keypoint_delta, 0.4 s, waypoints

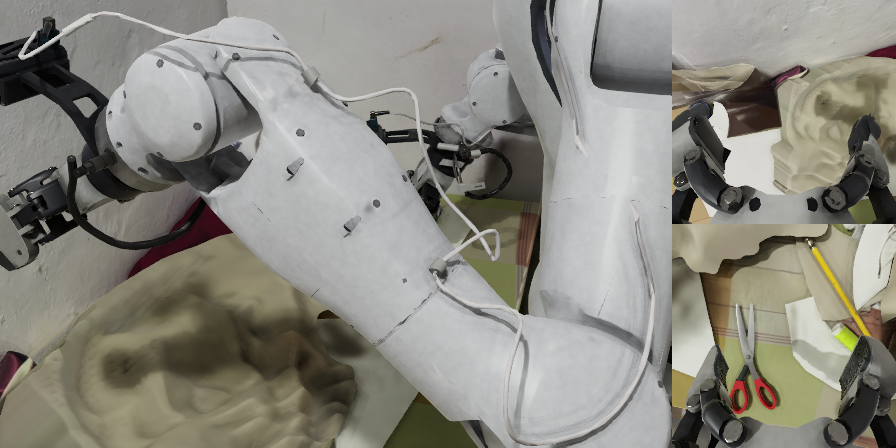R 88 582 1048, -51 86 3, 7 0 100, 113. L -245 342 635, -67 61 43, 55 1 84, 120. Camera 670, 0 49 87, 100 0 0

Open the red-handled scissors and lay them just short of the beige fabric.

R558531454539513551533521421
